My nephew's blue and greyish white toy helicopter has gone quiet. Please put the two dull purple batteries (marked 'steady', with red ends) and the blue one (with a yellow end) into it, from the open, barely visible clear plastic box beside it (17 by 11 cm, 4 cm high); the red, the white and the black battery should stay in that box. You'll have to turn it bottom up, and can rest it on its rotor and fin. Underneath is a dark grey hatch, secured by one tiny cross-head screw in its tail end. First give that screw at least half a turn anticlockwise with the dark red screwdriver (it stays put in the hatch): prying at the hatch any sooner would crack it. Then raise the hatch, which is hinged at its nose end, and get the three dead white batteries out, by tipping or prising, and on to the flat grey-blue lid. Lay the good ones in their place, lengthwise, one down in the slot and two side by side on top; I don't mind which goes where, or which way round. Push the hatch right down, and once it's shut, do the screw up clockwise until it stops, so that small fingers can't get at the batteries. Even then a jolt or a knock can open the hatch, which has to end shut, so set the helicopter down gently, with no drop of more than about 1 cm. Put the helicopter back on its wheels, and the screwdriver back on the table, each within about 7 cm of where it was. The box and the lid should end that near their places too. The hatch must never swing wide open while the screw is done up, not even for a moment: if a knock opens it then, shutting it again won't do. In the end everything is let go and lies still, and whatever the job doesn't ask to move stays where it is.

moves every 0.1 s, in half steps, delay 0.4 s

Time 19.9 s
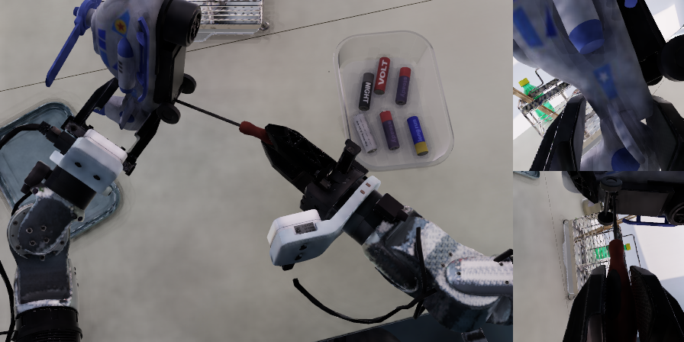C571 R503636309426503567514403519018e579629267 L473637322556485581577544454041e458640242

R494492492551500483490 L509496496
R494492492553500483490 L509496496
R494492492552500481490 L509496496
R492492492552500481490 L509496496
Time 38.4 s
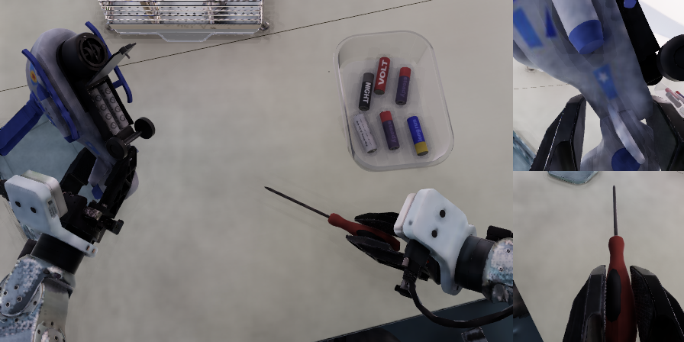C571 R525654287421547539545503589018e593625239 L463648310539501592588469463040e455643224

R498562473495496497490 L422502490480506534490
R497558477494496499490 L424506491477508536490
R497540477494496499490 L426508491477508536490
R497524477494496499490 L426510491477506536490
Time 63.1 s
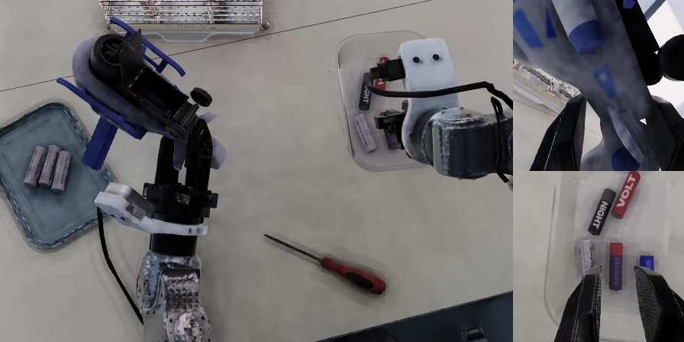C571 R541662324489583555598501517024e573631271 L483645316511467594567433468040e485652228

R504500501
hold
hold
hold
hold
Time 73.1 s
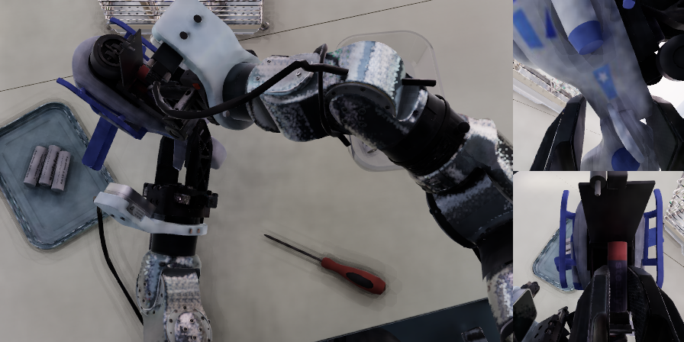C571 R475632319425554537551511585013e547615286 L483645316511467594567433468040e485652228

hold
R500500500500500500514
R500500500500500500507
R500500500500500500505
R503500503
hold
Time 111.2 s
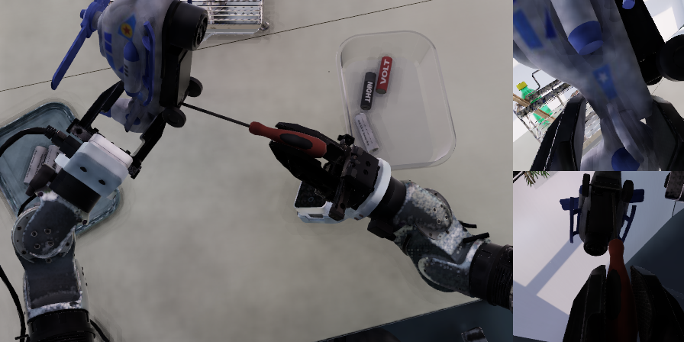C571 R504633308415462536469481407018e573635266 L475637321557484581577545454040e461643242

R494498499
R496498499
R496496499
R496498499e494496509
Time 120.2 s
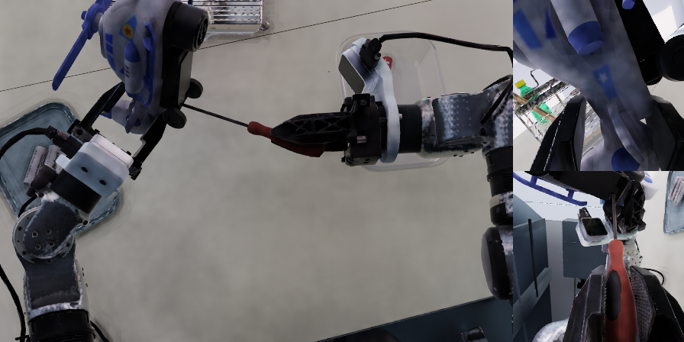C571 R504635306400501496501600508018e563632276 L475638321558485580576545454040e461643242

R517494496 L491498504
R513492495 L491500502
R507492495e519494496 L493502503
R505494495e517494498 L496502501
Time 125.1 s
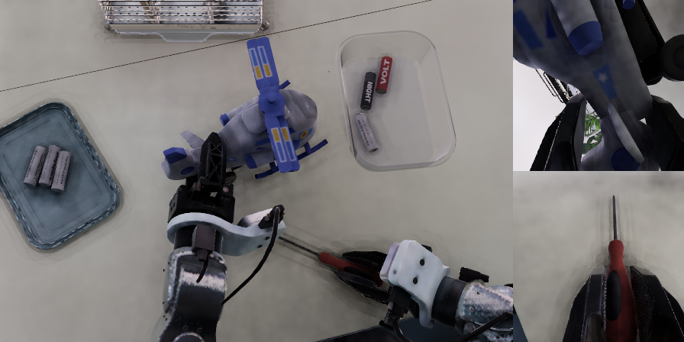C571 R524673282417541539544502590018e583636227 L488658313505527596462589477040e466649228

hold
L500494498
L500494498
L498496498
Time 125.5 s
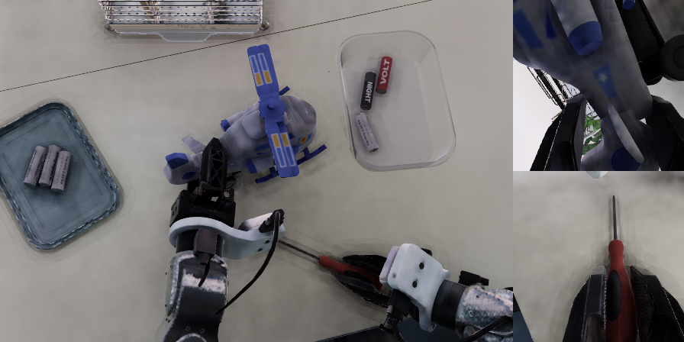C571 R524673281418541539544502590018e583636226 L488661313505528596462589476040e466648228

hold
hold
hold
hold
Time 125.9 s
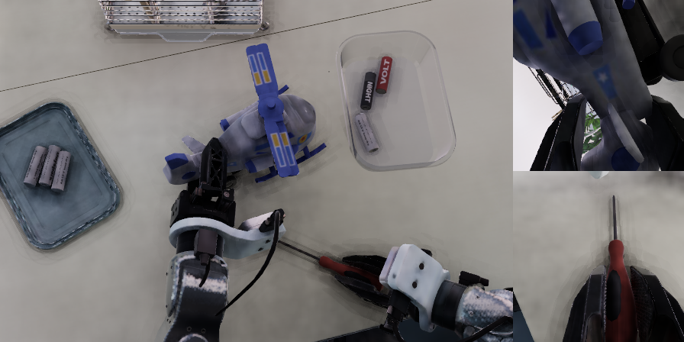C571 R524673281418541539544502590018e583636226 L487661313504527596462590477040e466649228

hold
hold
R500500500500500500519 L502504500
R500500500500500500519 L502508500
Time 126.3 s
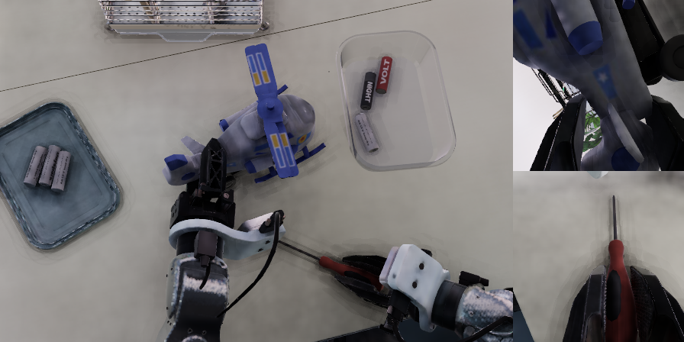C571 R524673281418541539544502590018e583636226 L487660313504526597462590477040e466649228

R500500500500500500516 L500512502
L498514502
L498514502500500500490
L500514500
L500512500
L500508500e493496505
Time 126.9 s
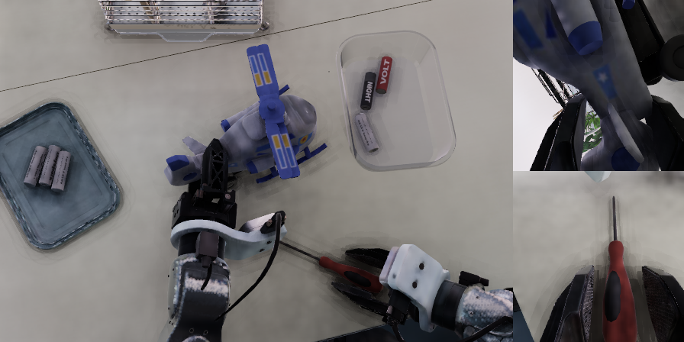C571 R524673281418541539544502590035e583636226 L488661313504525597462590478040e467649228

L498506500e491496504
L500504500
L498502502
hold
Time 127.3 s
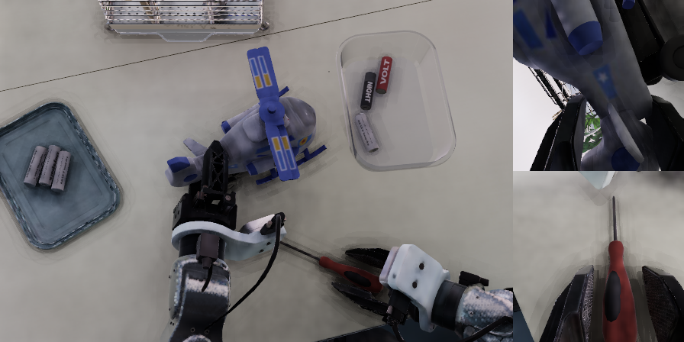C571 R524673281418541539544502590036e583636226 L488662313504525597462590479040e467649228

hold
hold
hold
hold
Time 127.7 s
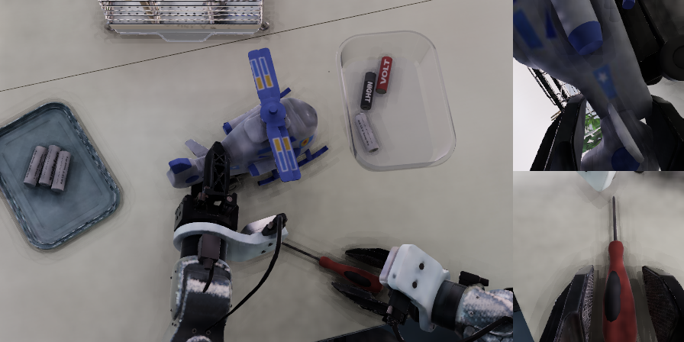C571 R524673281418541539544502590036e583636226 L488663313504525597463590479040e467649228

R500474500 L498502500500500500524
R502448500 L498502500500500500524
R517428498 L500502500500500500521
R531424497 L498506498
R551430493 L498506498
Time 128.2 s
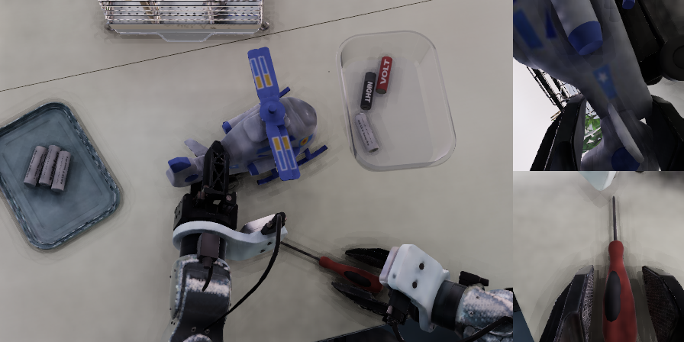C571 R524673281418542539544502590036e583636226 L488663313504525597463590479041e466649228

R557434495505500503500 L500506498
R539452501507500504500 L500500482
R515468507507500504500 L499496467
R501484506 L500486457
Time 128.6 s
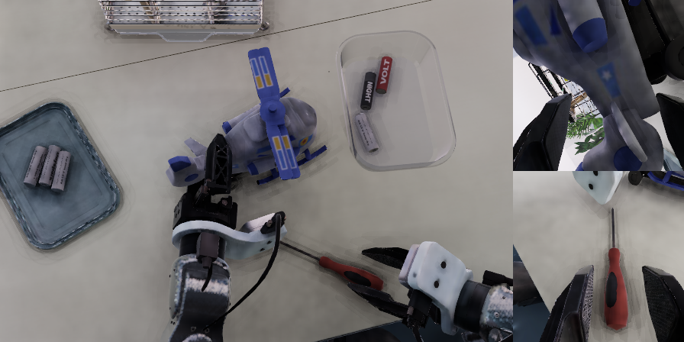C571 R529664279419544538544503590036e587630224 L488662313504524597463591480063e466649228

R500490502 L502480457e478490470
R500494502 L502478455e476488470
R502494502 L502478455
R500496502 L503480462
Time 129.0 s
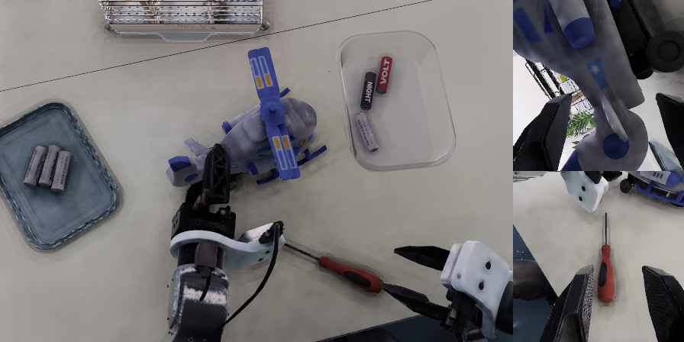C571 R535658279418542539544502590036e590624221 L487663310504526597463590478063e465648226

L501480469
L501482476
L501486478
L500488482
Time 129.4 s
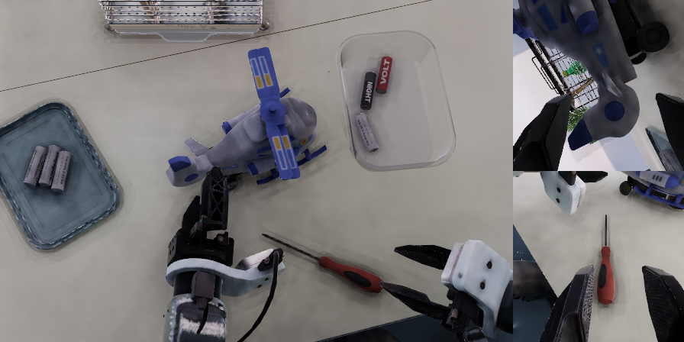C571 R535658279418542539544502590036e590624221 L487660302504525597463590478063e462647220

L500490482e487490493
L500490482e485490494
L502492482
L503492486
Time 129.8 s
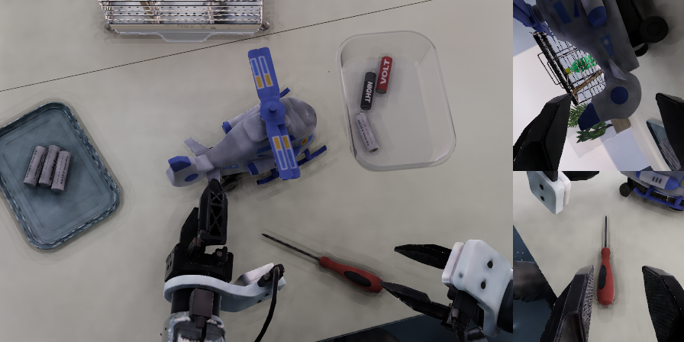C571 R535657279418541539544502590036e590624221 L487658298504525597463590479063e461646217

L502496492
L499498494
L499500496
hold
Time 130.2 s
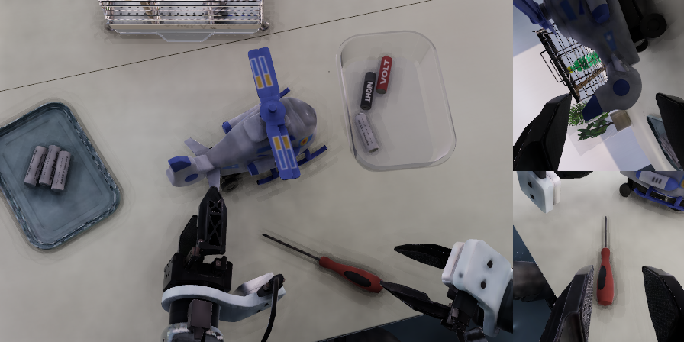C571 R535657279418541539544502590036e590624221 L487656296504524597463590479063e459644216

hold
hold
hold
hold
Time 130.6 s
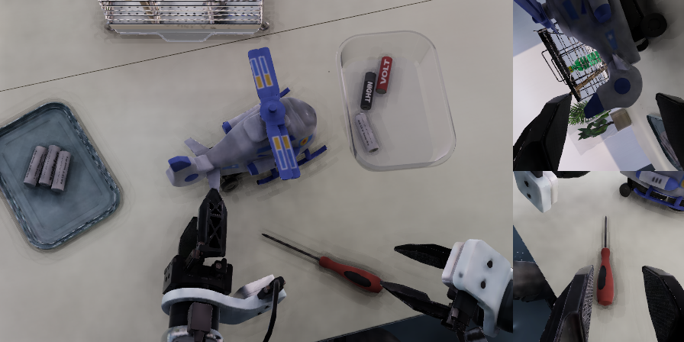C571 R535657279418541539544502590036e590624221 L487656295504524597463590479063e459644216

hold
hold
hold
hold
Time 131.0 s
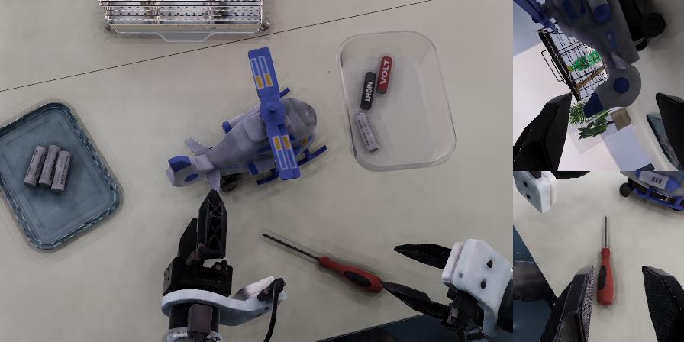C571 R535657279418541539544502590036e590624221 L487656295504524597463590479063e459644215

hold
hold
hold
hold
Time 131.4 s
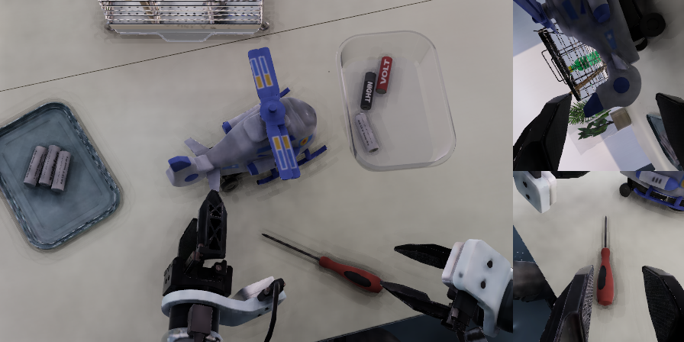C571 R535657279418541539544502590036e590624221 L487656295504524597463590479063e459644215

hold
hold
hold
hold
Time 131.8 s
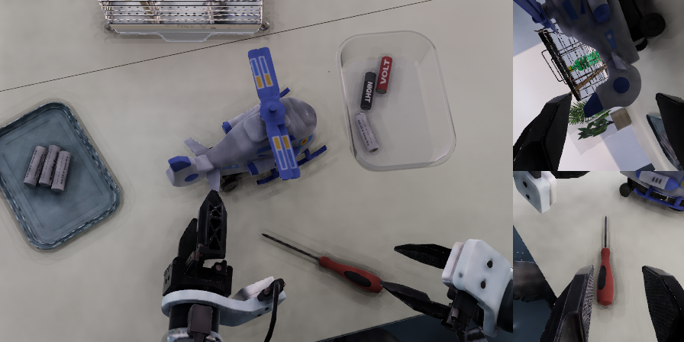C571 R535657279418541539544502590036e590624221 L487656295504524597463590479063e459644215

done
